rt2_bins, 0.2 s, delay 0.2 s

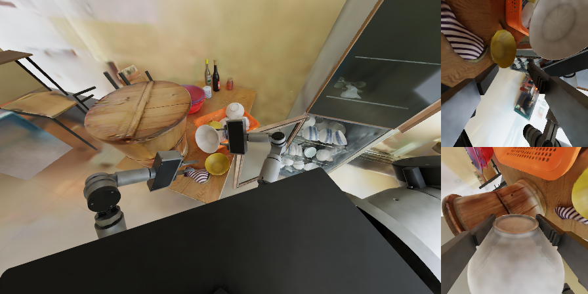R 562 -100 219, 58 73 -36, -59 7 -81, 64. L 435 28 203, 28 -74 -61, 22 -57 79, 44. Base. Head -16 54. Camera 142 -18 701, 57 -16 -80, -29 -96 -1

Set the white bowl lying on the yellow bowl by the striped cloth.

0 117 131 118 144 144 121 192 128 128 128 128 128 128 130 128 128 128 128 128
